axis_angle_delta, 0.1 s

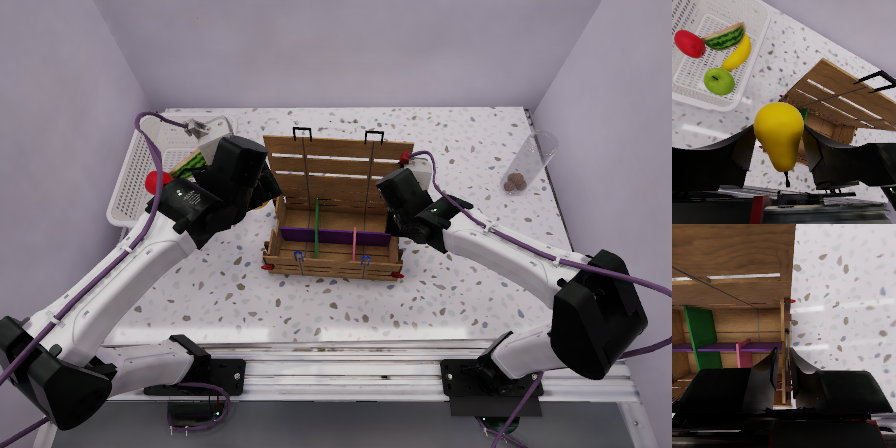R 309 -123 112, 66 -1 -75, -7 -100 -5, 17. L 310 181 240, 79 12 -60, 31 -92 23, 71. Camera -118 14 850, 50 0 -87, 0 -100 0

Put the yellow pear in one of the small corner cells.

right position: -0.2 -0.3 2.1; rotation: -0.89 -0.39 -0.23 0.7; gripper: 1.8
left position: 2.2 -3.9 -4.1; rotation: 0.52 0.61 0.59 3.4; gripper: 3.0
